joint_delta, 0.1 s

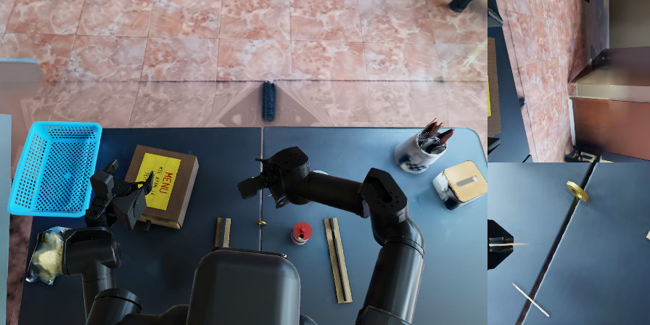R joints -73 -22 110 -83 -7 33 56, 463 -82 66, 1 -1 -100, 88 48 0, 1. L joints 21 13 24 -128 11 37 -29, 458 341 227, 93 -22 -28, -23 -97 0, 105. Camera 40 -1 1257, 40 2 -92, 8 -100 1

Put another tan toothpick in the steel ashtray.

R492466494490493509499499
